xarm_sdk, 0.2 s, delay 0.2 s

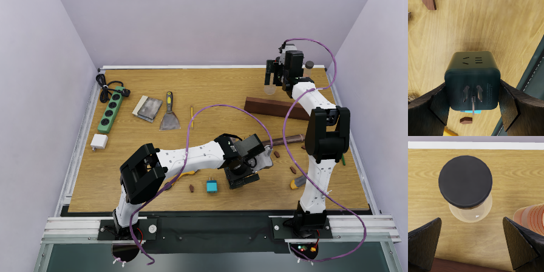R 597 -280 127, 85 1 -53, 1 -100 0, 81. L 165 -78 64, 6 -34 -94, -97 -25 2, 58. Camera -163 35 942, 50 0 -87, -1 -100 0
right.set_servo_cartesian([597.0, -279.5, 126.6, 179.8, -58.3, 0.9])
right.set_gripper_position(839)
left.set_servo_cartesian([165.3, -78.3, 63.7, 178.6, -20.4, -75.2])
left.set_gripper_position(592)

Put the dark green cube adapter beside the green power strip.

right.set_servo_cartesian([500.7, -263.6, 172.3, 165.9, -43.6, 34.1])
right.set_gripper_position(596)
left.set_servo_cartesian([235.3, 55.6, 123.3, 179.5, -17.5, -32.7])
left.set_gripper_position(162)
